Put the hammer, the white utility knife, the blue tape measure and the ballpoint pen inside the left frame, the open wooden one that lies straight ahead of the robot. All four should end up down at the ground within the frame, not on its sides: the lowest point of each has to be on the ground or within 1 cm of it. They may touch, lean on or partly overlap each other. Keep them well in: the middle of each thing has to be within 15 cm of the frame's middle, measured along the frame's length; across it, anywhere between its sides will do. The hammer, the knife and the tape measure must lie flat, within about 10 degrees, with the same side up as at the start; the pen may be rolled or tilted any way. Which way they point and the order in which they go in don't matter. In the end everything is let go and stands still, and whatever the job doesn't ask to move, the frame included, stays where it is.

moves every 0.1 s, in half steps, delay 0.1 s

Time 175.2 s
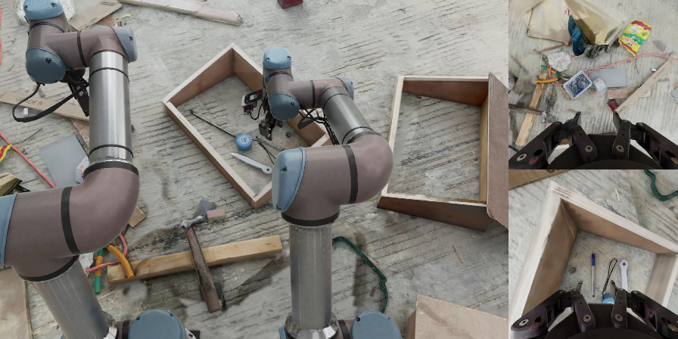C556 R515805489500600500443500418058 L388744466500600500450500586069

R356494369500528500500
R335492339500534500500
R326494310500540500500
R364496346500532500500
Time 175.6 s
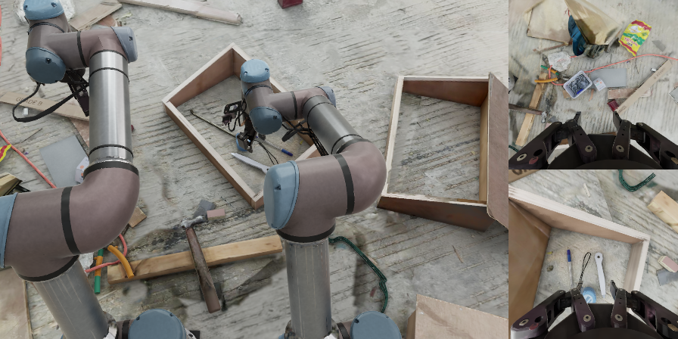C556 R498804474500600500434500425058 L388744466500600500450500586069

R366498328500534500500
R368498310500536500500
R365500282500540500500
R395500321500532500500
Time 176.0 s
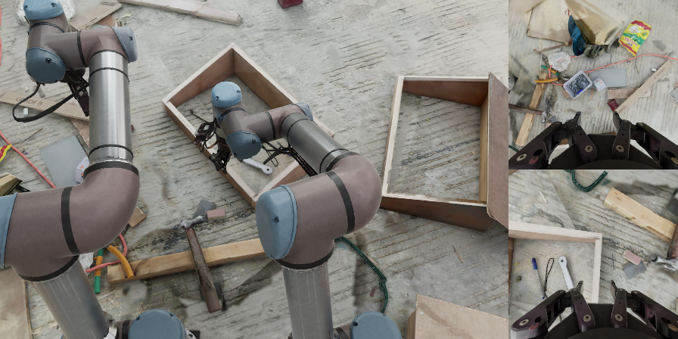C556 R481803453500600500424500435058 L388744466500600500450500586069

R404504308500534500500
R415506301500534500500
R420508287500536500500
R429508282500536500500
